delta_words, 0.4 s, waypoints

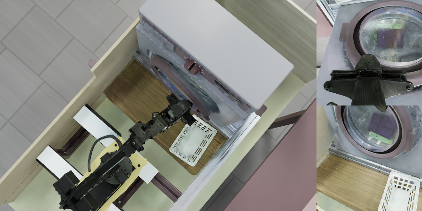R 84 1105 140, 49 78 39, -64 3 77, 0. Camera 1412, 0 99 12, 100 0 0

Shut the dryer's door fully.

R right 17 down 1 away 9 tipaway 0
